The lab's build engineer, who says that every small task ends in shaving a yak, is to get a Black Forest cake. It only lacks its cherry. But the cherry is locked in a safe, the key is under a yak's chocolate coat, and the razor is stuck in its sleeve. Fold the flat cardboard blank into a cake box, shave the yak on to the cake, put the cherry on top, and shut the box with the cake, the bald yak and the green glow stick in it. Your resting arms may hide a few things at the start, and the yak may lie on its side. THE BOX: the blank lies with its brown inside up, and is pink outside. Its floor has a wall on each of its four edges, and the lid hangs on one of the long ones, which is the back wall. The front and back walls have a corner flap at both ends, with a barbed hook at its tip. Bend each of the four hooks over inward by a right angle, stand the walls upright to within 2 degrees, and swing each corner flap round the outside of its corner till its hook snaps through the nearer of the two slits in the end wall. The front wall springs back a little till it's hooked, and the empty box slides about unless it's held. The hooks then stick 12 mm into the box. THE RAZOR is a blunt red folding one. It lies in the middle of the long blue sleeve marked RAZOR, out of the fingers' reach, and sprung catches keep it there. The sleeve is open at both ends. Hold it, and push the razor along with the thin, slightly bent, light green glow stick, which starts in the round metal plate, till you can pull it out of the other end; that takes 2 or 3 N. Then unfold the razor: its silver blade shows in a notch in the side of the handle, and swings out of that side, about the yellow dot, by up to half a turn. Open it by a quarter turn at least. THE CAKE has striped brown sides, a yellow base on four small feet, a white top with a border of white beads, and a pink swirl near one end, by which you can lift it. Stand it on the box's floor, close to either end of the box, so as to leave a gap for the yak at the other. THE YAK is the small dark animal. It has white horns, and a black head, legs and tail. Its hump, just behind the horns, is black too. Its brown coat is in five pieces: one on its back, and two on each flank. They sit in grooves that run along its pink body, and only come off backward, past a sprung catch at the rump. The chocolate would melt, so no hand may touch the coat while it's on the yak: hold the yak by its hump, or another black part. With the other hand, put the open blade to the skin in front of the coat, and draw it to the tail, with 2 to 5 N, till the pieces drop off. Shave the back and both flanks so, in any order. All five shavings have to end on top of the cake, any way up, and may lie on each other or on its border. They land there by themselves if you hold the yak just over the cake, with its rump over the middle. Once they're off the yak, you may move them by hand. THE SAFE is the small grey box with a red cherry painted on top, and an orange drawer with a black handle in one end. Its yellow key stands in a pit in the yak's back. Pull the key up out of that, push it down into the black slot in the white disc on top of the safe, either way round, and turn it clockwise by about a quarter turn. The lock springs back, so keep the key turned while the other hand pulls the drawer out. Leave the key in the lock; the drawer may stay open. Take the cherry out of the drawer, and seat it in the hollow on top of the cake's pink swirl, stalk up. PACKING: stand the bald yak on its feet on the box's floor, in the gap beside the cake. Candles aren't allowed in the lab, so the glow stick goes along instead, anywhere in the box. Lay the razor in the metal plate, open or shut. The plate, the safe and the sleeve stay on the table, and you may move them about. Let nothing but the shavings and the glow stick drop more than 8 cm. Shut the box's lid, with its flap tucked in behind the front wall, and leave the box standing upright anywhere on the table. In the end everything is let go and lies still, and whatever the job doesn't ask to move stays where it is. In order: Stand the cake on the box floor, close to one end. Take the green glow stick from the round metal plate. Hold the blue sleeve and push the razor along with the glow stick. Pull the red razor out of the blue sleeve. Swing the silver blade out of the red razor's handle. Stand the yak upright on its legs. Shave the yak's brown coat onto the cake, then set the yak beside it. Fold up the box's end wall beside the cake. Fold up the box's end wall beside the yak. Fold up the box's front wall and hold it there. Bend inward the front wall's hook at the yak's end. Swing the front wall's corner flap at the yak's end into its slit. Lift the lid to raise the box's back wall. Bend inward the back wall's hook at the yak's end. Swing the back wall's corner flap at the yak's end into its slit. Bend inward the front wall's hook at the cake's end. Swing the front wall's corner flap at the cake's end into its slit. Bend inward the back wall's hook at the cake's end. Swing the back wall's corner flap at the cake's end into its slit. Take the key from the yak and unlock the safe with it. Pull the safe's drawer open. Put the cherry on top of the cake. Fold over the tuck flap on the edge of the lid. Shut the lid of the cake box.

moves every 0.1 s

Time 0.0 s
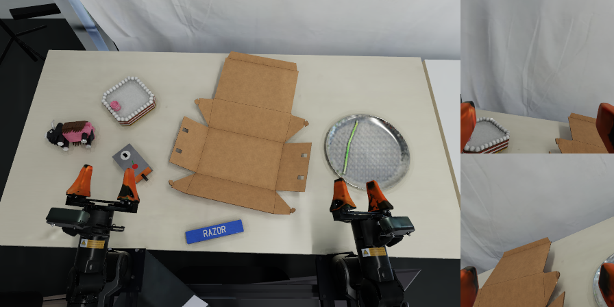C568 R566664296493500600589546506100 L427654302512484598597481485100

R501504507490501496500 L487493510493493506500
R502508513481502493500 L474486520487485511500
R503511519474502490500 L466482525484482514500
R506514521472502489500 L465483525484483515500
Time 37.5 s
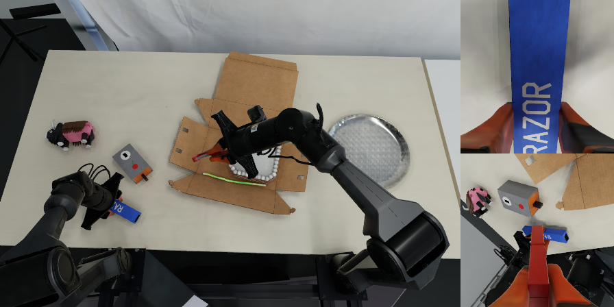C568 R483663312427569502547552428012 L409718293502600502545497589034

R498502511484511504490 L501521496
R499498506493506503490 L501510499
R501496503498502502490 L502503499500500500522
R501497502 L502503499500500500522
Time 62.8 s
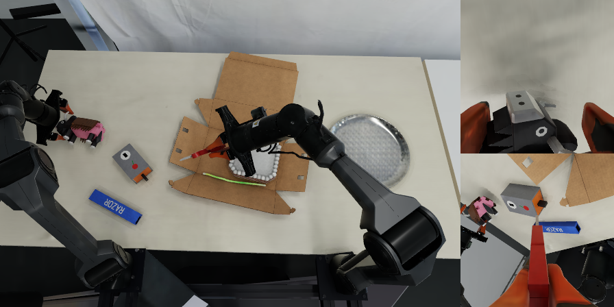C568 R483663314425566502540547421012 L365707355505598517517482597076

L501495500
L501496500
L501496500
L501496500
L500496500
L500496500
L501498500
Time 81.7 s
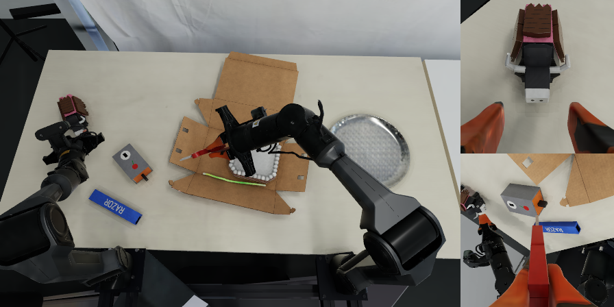C568 R483663314425566502540547421012 L379700342464561571590501544053

L500505500
L499505499
L499505499
L500505500
L500505500
L500505500
L500505500
L499505499
L499505499
L500505500
L500505500
L492515514
L483525529501499499500
L481530534
L482529532
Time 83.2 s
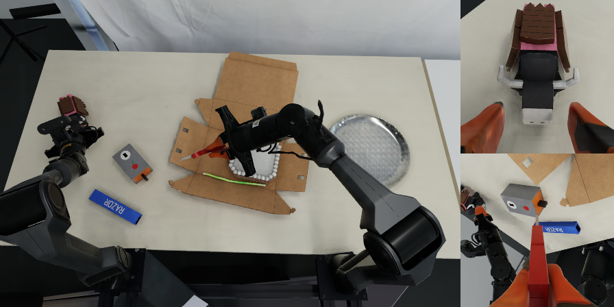C568 R483663314425566502540547421012 L375707350464560572589500545053

L489520520
L495513508
L499508501499499498460
L500507498498499498460
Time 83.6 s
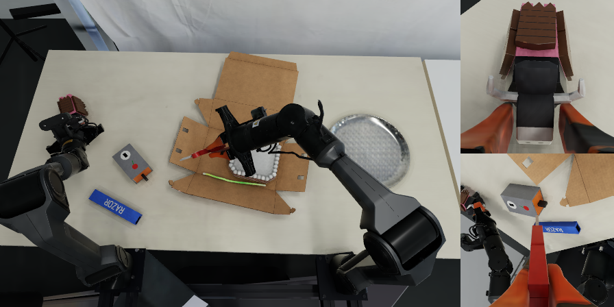C568 R483663314425566502540547421012 L374709354464559572590500545033

L501508498498499498463
L501508497498499498473
L500492498498499498473
L500476498498499498473
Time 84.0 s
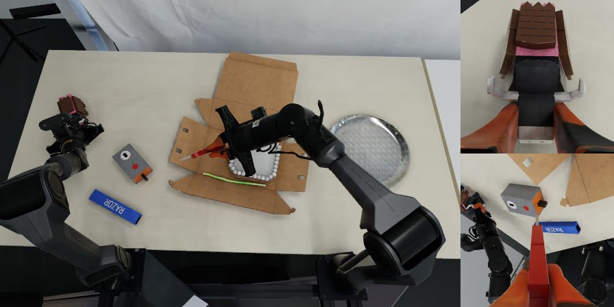C568 R483663314425566502540547421012 L374709353465561571590500544028

L500472498
L498470501
L497481501
L498492500
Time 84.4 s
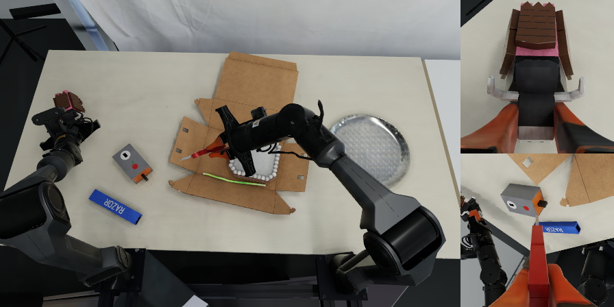C568 R483663314425566502540547421012 L374702352465562570590500544028

L498497501
L498498501
L498497501
L498497501
L498498501
L498497501
L498497501
L498497501
L498498501
L498497501
L498497501
L498498501
L498497501
R509490495514490496490 L520482513501508502490
R518480489528480492490 L543466524501516505490
R525474488537474488490 L561460528493523504490
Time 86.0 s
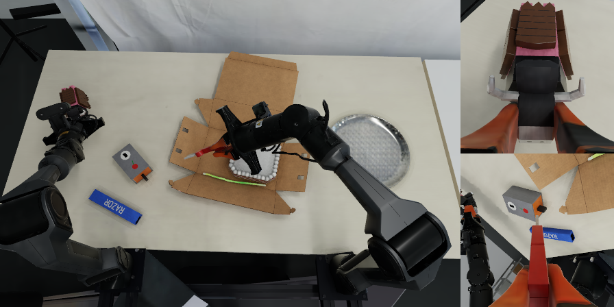C568 R486659314428570506550557435012 L382697356471562573594502535028

R528474487539473487490 L569460527486527502490
R529477489538473485490 L572467518489525502490
R530478491537474484490 L574473512495523503490
R532478492537475482490 L576479506501524505490
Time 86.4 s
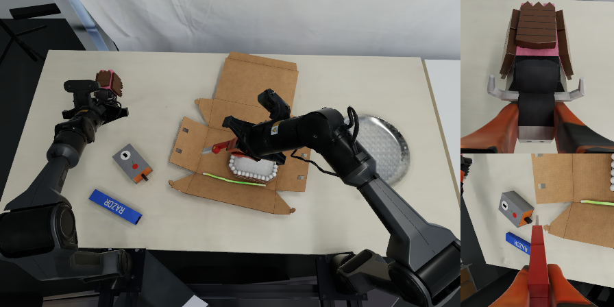C568 R496651311438577517574564479012 L406686361490569572599509505028

R534477493537475481490 L576480503503525505490
R536475495536476480490 L576480498506525506490
R537474496535477479490 L576483493507525506490
R533477497530481481490 L576488484503525506490
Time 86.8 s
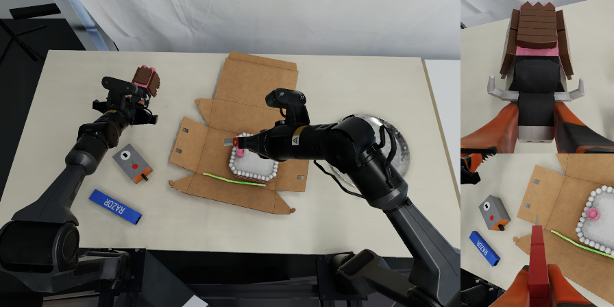C568 R508643310449579533586546522012 L431681359507566575595517476028

R528480497525485484490 L576491479500527507490
R517489498515491490490 L575488475498527506490
R507495499507495495490 L574487472498528506490
R501500500502498498490 L571489466497528506490
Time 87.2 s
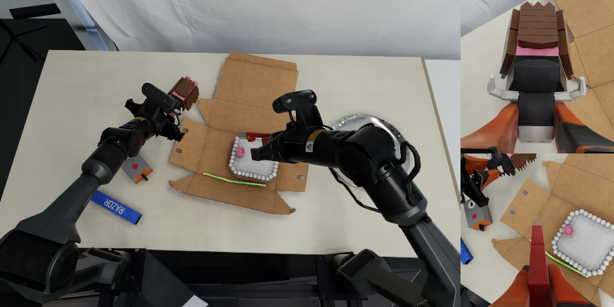C568 R513639310454579540587533537012 L455679350525569568581524446028

R499502500 L569492461496528505490
R499502500 L564497453495528506490
R498502500 L561501447494528506490
R491518507499500498490 L554506440493529507490
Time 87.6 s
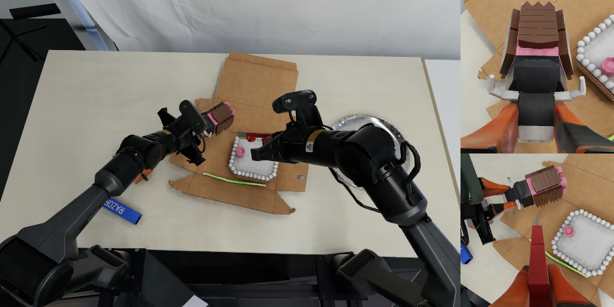C568 R513640310454579540587532537012 L475680334539575554556527422028

R484534514497500497490 L549511436492529507490
R479544518496500496490 L537513442492525506490
R478545519497500496490 L527515448492520506490
R481537515498500497490 L515509468494512503490
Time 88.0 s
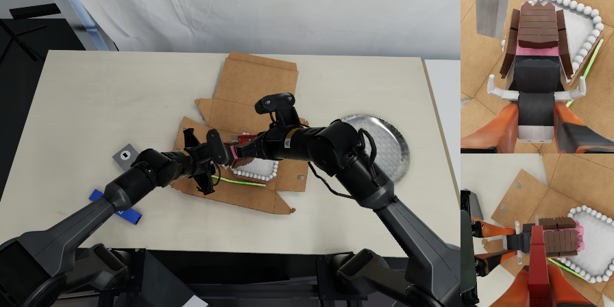C568 R508652315457582536588531535012 L485684316544582536530525408028

R483530513499500497490 L508503485497505500490
R489515507500499499490 L505499497
R494503502 L505497502500499498490
R498498499 L505497502
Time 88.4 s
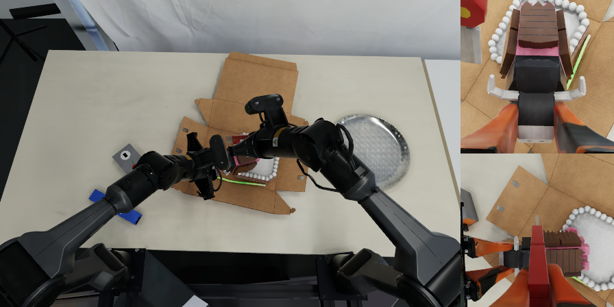C568 R505657317458584535589530535012 L486684314544583534527524407028

R498498499 L505497502
R498498499 L505497502
R498498499 L505497502
R498499499 L505497503
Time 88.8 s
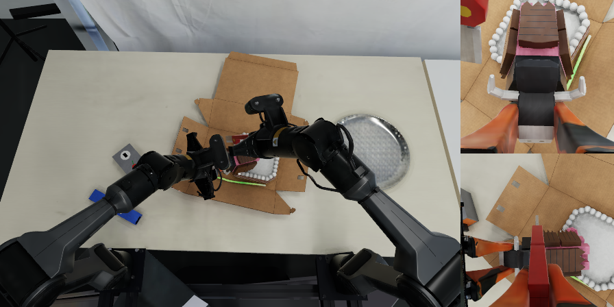C568 R505657317458583535589530535012 L486684314544583534528524407028

R498499499 L504497503
R498499499 L504497502
R498499499 L505497502
R498499499 L505497502
R498499499 L505497502
L505497502
L505497502
L504497502
L504497502
L504497502
L504497502
L504497502
L504497502
L504498502
L503499501
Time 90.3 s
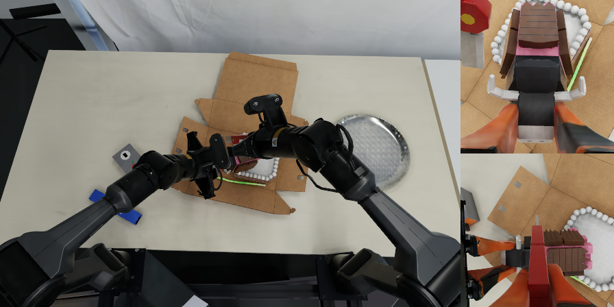C568 R504657317458583536589530536012 L486684314545582535528524407028

L503500501
L503500501
R498506495500500503490 L503500500
R497512489500499505490 L503500500
R497514487499500505490 L503500500
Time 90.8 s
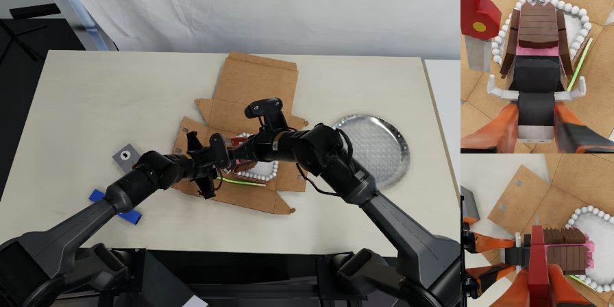C568 R504659315456582536588531536012 L486684314545582535528524407028

R498512487498500504490 L503500500
R499507492498501503490 L503500500
R500503496 L502500500
R507504501500501501490
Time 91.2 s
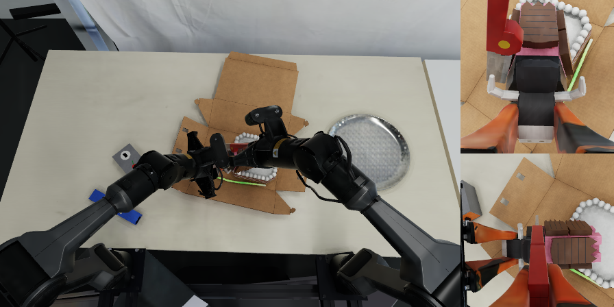C568 R504661313455582535587533537012 L486684315545582535528524407028

R515506505
R520509508
R521509509
R521510509
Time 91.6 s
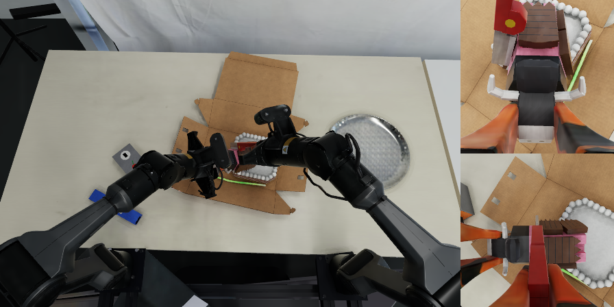C568 R510664315455582535587532537012 L487684315545582535529524407028

R521510508
R521510508
R522510509
R522510508
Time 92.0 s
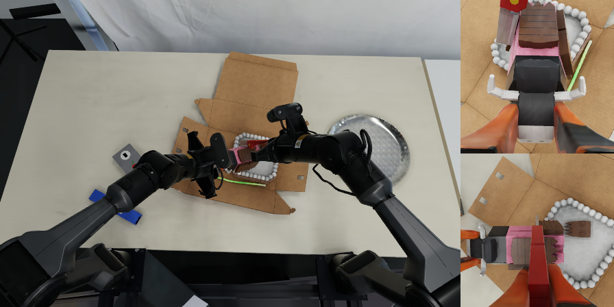C568 R516667318454582535587533537012 L487684315545582535529524407028

R522511508500502500490
R521512507499502500490
R522514507
R521516506497501500490
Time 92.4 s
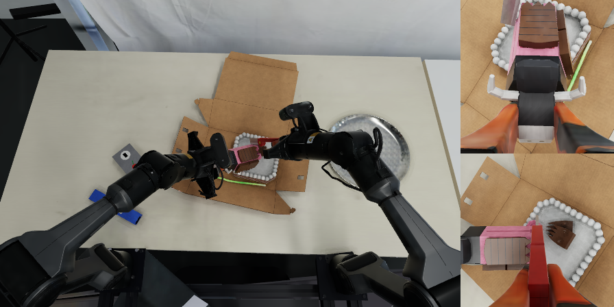C568 R523670321455582536587532537012 L487684314545582535529524407028

R520518505495500500490
R519518504495500500490
R519518501494500501490
R512512499495500501490
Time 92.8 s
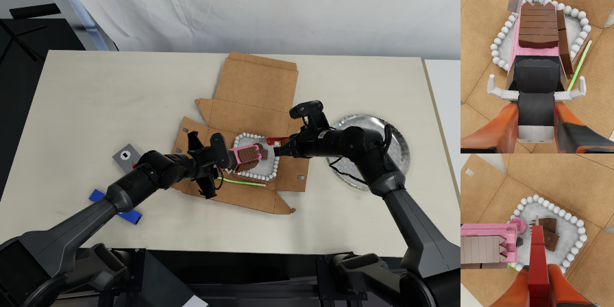C568 R530673323456583534587532537012 L487684314545582535529524407028

R506507498497500501490
R502503498
R501502499499501501490
R508480493500502501490
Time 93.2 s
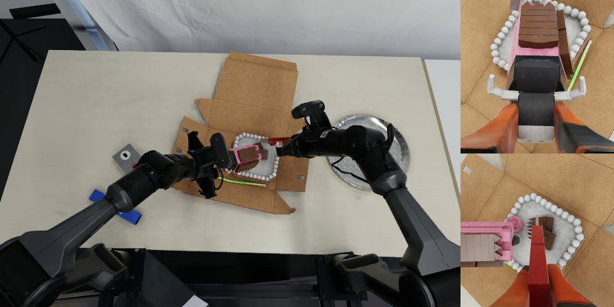C568 R530673323456583534587531537012 L487684314545582535529524407028

R516458487501502501490
R500458471505502503490 L497492503487493494490
R480470457509502505490 L495483505473486488490
R464482448510502506490 L490487504463481483490
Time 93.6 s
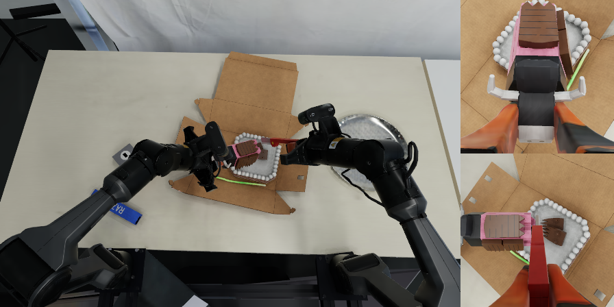C568 R528661314454579541587530540012 L486680317549583527539506408028

R459486447510502507490 L488495500460479481490
R457487451510503508490 L488510495464482484490
R453488451509502509490 L489518495468484486490
R465505478505503506490 L494514493480491492490
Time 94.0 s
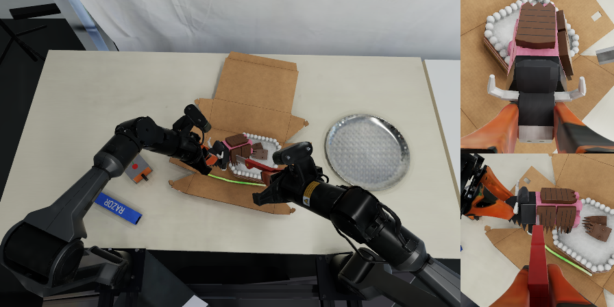C568 R512656297449570550584530545012 L482682318559581509556467424028

R474520503502504503490 L497508492488497496490
R487517509 L498503493496499499490
R494509504 L497501494499500499490
R499504500 L497501494
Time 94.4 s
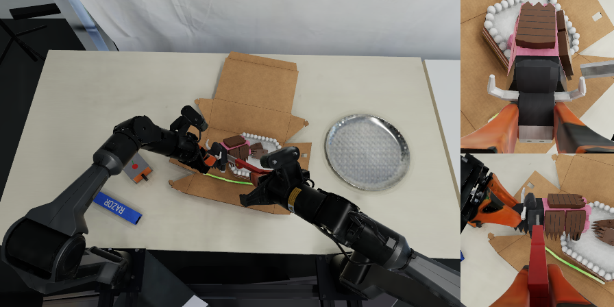C568 R508660298449569552585530543012 L481683318560580507557463427028

L498500494
L499499495
L499499495
L500499496
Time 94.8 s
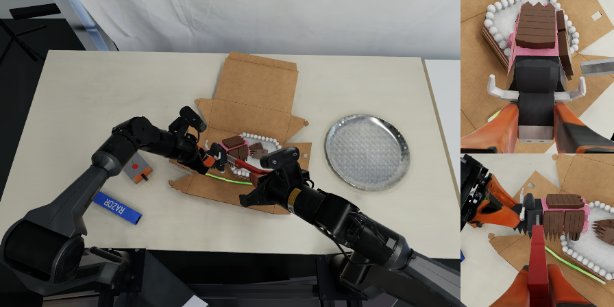C568 R508660298449569552585531542012 L480683317560580507557463427028

L500500496
L500500497
L500500498
L500500498
L500500498
hold
L500500498
L500500498
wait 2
R496508501499499501490
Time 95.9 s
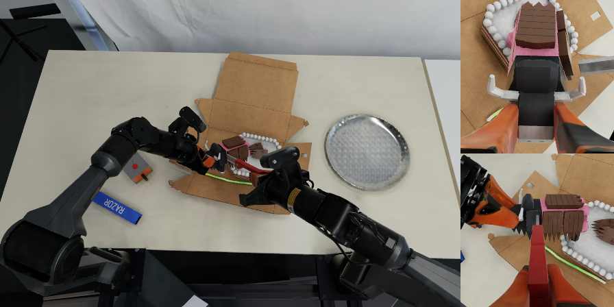C568 R508660298450569552585531542012 L480683317560580507557463427028

R492516502498498501490
R491515504
R492509505
R496502505
